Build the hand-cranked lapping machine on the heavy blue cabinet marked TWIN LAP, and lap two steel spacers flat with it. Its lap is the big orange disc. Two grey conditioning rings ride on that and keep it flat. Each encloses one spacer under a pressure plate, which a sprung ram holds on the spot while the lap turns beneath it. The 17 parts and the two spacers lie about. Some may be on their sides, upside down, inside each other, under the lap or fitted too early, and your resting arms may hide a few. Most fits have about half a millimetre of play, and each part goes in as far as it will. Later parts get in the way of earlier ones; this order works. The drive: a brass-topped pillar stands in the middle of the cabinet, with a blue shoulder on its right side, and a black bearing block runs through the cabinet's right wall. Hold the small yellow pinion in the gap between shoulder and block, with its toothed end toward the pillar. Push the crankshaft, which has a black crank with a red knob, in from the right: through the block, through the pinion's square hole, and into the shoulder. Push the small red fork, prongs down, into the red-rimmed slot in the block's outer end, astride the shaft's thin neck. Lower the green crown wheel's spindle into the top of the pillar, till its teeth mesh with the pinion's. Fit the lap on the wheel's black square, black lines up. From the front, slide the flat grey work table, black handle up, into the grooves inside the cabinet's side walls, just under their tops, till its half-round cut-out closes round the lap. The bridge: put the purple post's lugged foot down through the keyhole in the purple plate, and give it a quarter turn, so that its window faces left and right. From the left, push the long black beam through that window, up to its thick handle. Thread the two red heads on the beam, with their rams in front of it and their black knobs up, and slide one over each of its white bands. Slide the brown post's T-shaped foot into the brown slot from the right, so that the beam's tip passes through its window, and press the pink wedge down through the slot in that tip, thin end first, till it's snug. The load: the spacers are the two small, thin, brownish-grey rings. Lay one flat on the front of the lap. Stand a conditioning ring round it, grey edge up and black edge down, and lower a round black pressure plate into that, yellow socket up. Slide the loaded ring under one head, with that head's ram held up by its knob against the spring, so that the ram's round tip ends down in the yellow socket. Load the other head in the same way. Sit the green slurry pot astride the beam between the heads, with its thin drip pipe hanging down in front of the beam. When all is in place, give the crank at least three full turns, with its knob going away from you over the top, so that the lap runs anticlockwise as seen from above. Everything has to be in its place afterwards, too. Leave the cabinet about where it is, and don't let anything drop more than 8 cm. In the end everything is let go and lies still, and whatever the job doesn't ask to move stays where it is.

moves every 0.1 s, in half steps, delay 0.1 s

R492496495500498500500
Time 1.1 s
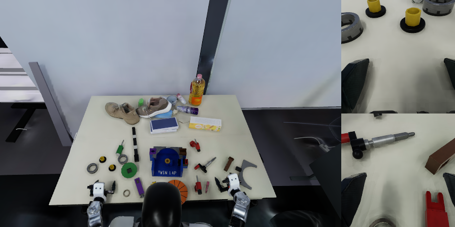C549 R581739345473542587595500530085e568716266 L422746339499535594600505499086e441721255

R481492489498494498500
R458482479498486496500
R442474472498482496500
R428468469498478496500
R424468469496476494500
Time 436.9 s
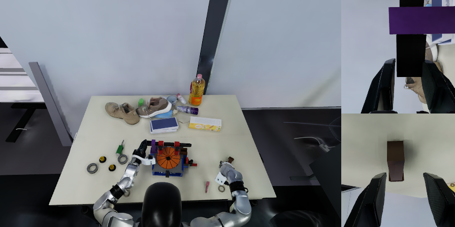C549 R589737359532581549418498557040e576687292 L475708379533500594499600500026e435713299

R516500495500504494500
R514500495
R514500495
R514502493
R514502493
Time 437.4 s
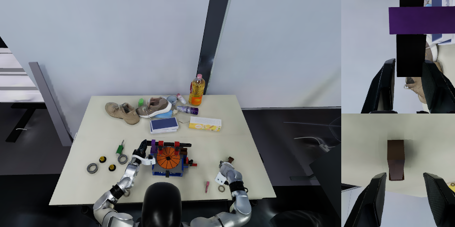C549 R589736359532581549418498557040e576687292 L475708379533500594499600500026e435713299

R516504493
R516502493
R516502493
R520506497
R524508500
R532514506497502492500
R537520509497500492500
R541526511497500490500
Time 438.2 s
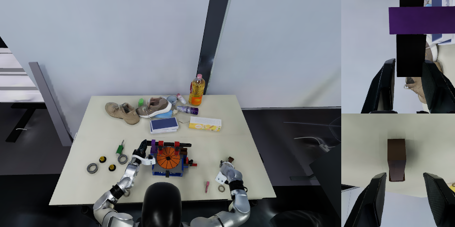C549 R591738360532581549418498557040e575688294 L475708379533500594499600500026e435713299

R543528511497502490500
R539528507497502492500
R534526504497502492500
R530520500497502492500
R526512498497502492500
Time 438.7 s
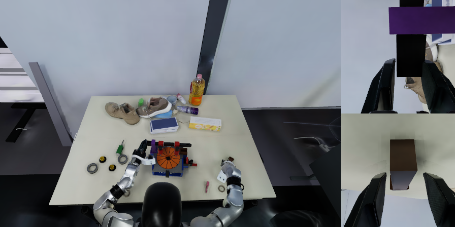C549 R595743364533580550417499556040e571691299 L475708379533500594499600500026e435713299

R524506494497504492500
R520504493498502494500
R516502493498502494460
R514502493498500494460
R514502493498500494474
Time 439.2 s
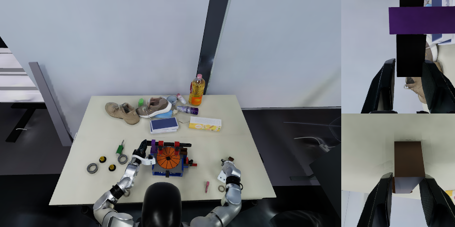C549 R596744365534580550418499557023e569691301 L475708379533500594499600500026e435713299

R514500493498502494481
R514500493498502494481
R514500493498502494481
R514502493
R514502493
R509496491
R505492490
